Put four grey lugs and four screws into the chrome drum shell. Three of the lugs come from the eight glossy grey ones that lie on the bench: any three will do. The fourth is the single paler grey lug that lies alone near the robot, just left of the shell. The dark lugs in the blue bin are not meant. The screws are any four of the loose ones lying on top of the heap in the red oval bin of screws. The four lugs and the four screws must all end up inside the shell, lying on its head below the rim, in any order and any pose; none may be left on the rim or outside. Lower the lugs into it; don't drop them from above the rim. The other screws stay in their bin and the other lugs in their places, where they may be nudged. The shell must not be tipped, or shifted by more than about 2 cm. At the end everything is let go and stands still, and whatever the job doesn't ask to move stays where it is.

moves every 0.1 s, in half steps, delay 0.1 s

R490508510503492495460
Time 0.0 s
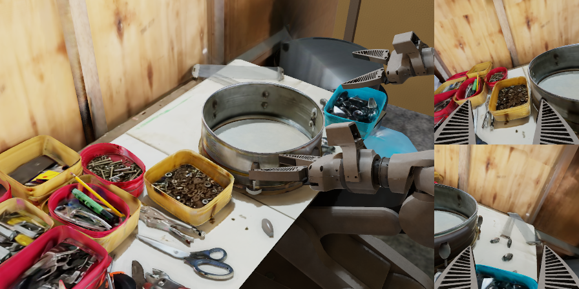C537 R598672568421539547537469588119e712633456 L528671454419535547557530576118e630611340

R477516522504486489460
R470516526507478485460e519606606
R468512526510472482467e522606631
R468512518510468480476
R471508521510470480494
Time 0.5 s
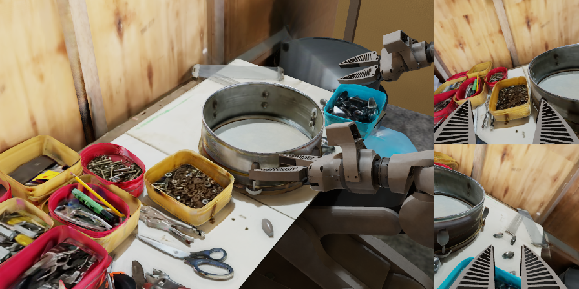C537 R594677572420548536517462591044e714651475 L528671454419535547557530576118e630611340

R475508521512470480500
R476506519513470478500
R478508518511470478500
R479506522513470478500
R479508520511470478500
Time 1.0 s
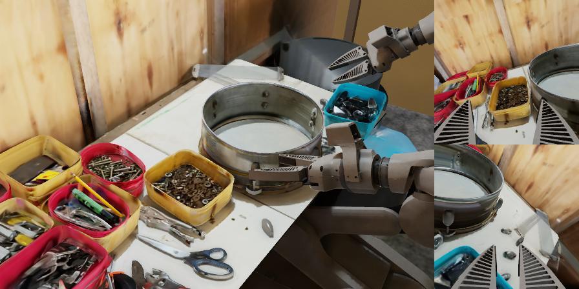C537 R589681576424562519485454587041e712663508 L528671454419535547557530576118e630611340

R482508519511470478500e506474648
R483508521513470478500e509456645
R487512522513470476500
R486510520511470478500
R484508519513470478500e482438615
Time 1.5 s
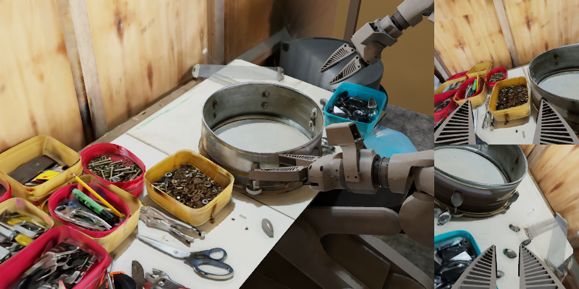C537 R586685580435576505451454574041e710656543 L528671454419535547557530576118e630611340

R483510515513468478500e485424611
R486512518513468476500
R486510520513470478500
R486506520513470478500e463410588
R483506521511470478500e461394588
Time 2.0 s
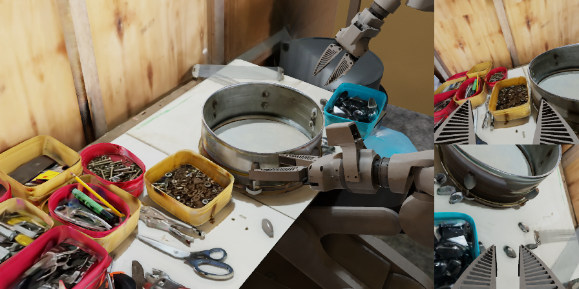C537 R583689581450587496428460556041e704642564 L528671454419535547557530576118e630611340

R486506530515470479500
R481498535516470481500
R475490534514470480500
R467478542516470483500
R457474540515468485500
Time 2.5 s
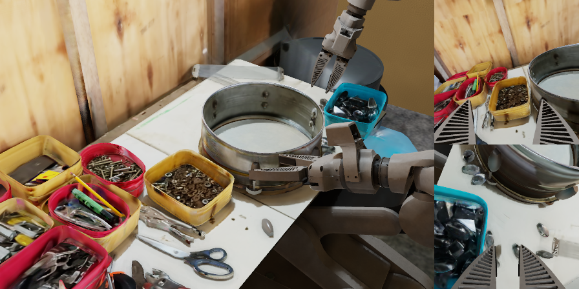C537 R584698583473596492408477533041e692625579 L528671454419535547557530576118e630611340

R452476533513466486500
R453478541515466485500e408424540
R451480547518464483500e398412538
R453486548519460479500e389412532
R456476546517470487500e414424523
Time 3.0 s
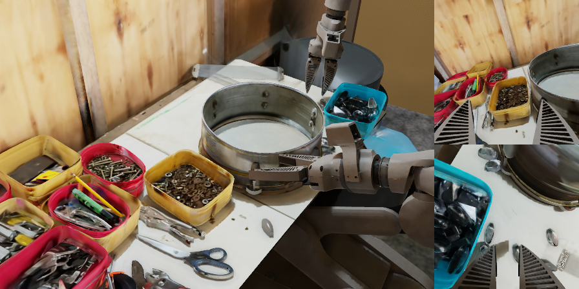C537 R581703585490599492401491510041e675618586 L528671454419535547557530576118e630611340

R458476544516478493500e432442514
R454474533510486500500
R473498513504490499500
R491514504503494496500
R498514502501494496500e485482501
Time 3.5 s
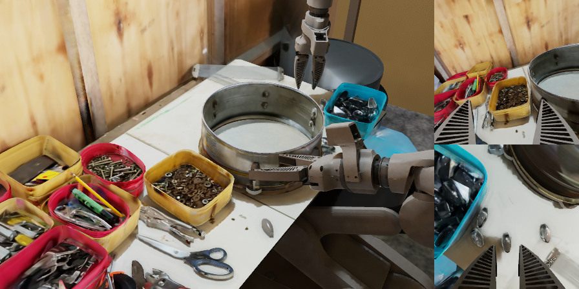C537 R574702592497600499400497496041e662610588 L528671454419535547557530576118e630611340

R502514502501496496500e487476503
R484496507502496500500
R485498503
R494508499500496498500
R498508500e489480502
